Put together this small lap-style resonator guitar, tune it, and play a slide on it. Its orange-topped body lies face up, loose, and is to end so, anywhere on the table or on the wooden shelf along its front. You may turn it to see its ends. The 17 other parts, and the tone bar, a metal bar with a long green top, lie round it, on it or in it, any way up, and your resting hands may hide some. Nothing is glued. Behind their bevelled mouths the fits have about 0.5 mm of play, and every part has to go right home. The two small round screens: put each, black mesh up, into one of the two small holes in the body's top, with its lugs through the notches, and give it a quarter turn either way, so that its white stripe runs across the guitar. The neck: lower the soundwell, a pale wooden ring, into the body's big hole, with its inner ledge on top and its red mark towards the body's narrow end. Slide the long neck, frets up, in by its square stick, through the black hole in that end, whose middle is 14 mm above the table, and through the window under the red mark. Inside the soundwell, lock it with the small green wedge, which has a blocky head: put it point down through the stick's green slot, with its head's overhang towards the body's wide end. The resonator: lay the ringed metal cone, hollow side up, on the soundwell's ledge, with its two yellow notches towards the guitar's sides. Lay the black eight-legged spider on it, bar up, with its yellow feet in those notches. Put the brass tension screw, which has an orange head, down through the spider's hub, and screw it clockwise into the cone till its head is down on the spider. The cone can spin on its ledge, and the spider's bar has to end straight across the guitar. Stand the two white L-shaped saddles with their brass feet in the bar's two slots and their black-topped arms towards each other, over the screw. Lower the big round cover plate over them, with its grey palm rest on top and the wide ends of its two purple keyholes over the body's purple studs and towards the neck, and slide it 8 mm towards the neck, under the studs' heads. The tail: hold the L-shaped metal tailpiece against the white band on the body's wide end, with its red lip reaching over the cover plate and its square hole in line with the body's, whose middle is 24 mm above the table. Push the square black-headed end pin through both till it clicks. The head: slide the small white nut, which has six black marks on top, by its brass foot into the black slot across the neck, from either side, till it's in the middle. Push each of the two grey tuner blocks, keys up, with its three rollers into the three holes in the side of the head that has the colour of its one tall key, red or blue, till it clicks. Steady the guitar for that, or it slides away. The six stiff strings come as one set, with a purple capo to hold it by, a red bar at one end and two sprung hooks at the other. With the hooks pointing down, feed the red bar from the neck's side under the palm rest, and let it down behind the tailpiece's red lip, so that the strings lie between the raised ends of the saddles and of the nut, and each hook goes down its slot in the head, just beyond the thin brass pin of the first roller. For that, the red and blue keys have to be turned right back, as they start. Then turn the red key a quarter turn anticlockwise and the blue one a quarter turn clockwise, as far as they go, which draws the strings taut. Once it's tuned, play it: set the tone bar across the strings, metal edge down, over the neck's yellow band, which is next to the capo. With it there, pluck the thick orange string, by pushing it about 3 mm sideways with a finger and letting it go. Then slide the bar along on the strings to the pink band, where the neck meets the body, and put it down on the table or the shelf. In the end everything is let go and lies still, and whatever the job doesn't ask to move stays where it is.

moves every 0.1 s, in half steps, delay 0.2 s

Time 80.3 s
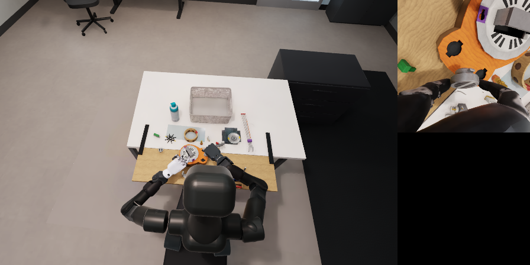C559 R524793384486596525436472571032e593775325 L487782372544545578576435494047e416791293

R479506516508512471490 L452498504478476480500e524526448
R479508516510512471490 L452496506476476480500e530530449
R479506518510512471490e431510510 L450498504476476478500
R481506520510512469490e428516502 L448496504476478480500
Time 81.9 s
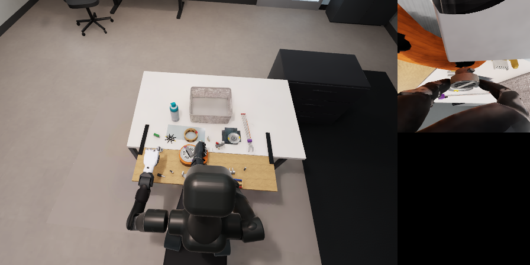C559 R521802398556573539449494586032e557781326 L447780378541574554517436575047e423798281

R496502498 L476492506494496494500e521512516
L484494505495496492500
Re489512487 L484496505494498494500
Re489512485 L484496505494498494500
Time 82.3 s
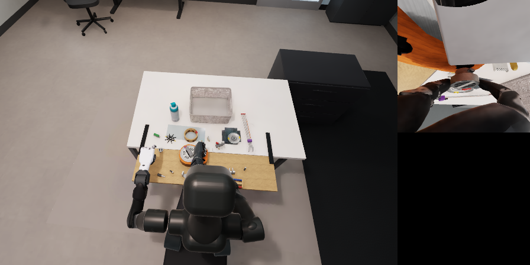C559 R521802397556574538449494586032e556782325 L442778379542575551512440579047e423798284

R498506496 L480496506494496496500e509504515
L484496505496496496500e515506515
L492496505
hold
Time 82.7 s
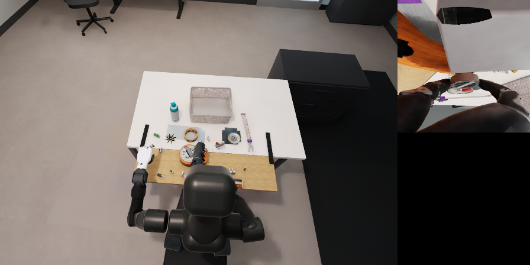C559 R520803397555574538449494586032e555783323 L439778380544576548508444582047e423798286

hold
hold
hold
R500500500502494500490
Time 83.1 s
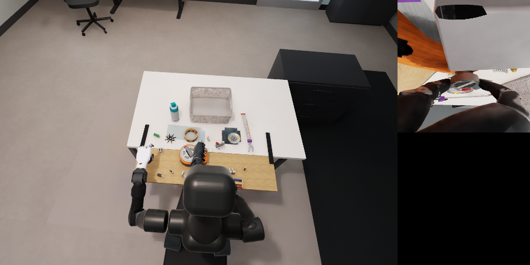C559 R520803397555574538449494586032e555784323 L439778380544576548508444582047e424798287

R502502500504486500490
R506504502506484502490
R512508501506486500490
R512508499502492500490
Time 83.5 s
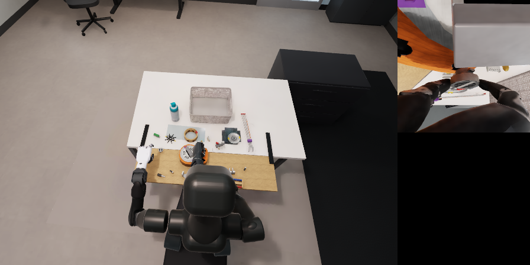C559 R519802397551573546442490581032e557785322 L439778380544576548508444582047e424798287

R508508499
R506504502e498506494
R504502500e496506494
R504504498
